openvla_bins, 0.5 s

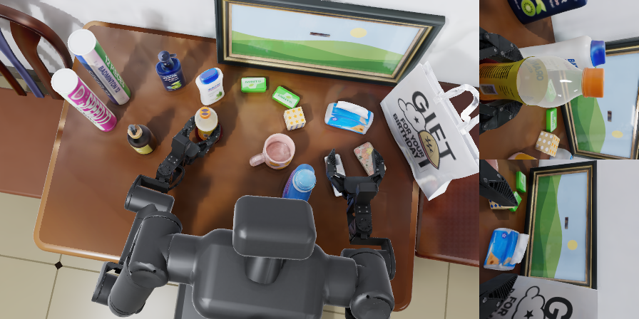R 324 -41 1349, 1 -90 43, 100 1 -1, 108. L -94 -118 1514, 52 -69 50, 83 54 -12, 59. Camera 1534, -1 -20 -98

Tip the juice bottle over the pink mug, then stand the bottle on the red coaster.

128 128 128 128 128 128 255 128 127 127 128 128 127 221
